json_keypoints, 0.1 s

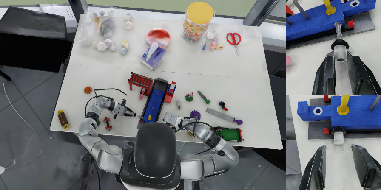R 211 -59 45, 16 69 -71, 97 -24 -1, 33. L 254 107 30, -8 -85 -52, -90 28 -32, 14. Camera -41 37 993, 39 2 -92, 9 -100 2
{"right": {"points": [192.2, -142.1, 130.0, 185.5, -53.1, 45.4, 237.0, -65.6, 44.8]}, "left": {"points": [263.6, 209.5, 91.6, 238.2, 112.0, 24.1, 269.3, 102.3, 35.2]}}

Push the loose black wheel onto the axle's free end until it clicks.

{"right": {"points": [192.0, -141.9, 130.1, 185.4, -53.1, 45.4, 237.0, -65.6, 44.9]}, "left": {"points": [260.4, 208.2, 83.0, 242.3, 105.7, 22.4, 260.9, 101.0, 28.2]}}
